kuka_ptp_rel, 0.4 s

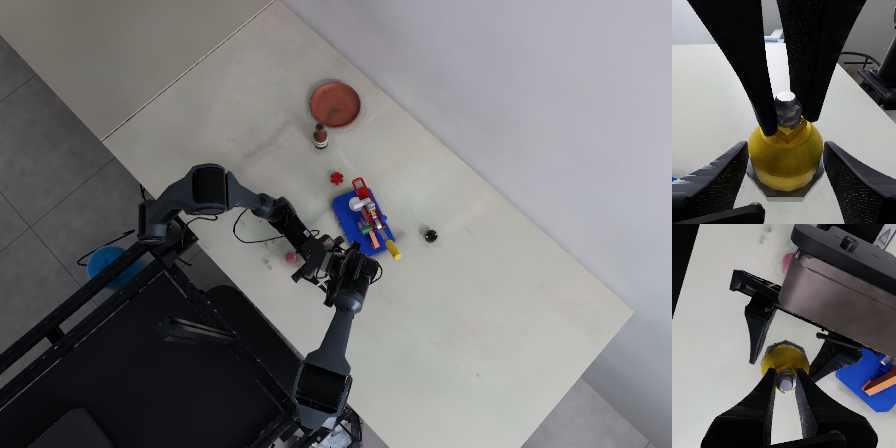R joints 30 98 -65 16 63 -89, 244 -101 123, -10 22 -97, 93 36 -1, 18. L joints -38 127 -54 64 -59 -23, 242 -100 65, -3 -94 -35, -100 4 0, 68. Camera 105 -255 1337, 18 20 -96, 73 -68 0

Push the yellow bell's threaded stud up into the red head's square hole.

R: PTP_REL {A1 -0.01, A2 0.02, A3 -0.02, A4 0.05, A5 0.13, A6 -0.02}
R: GRIP(2.0)
L: PTP_REL {A1 -0.12, A2 -0.14, A3 0.13, A4 -0.43, A5 0.22, A6 0.03}
L: GRIP(14.7)
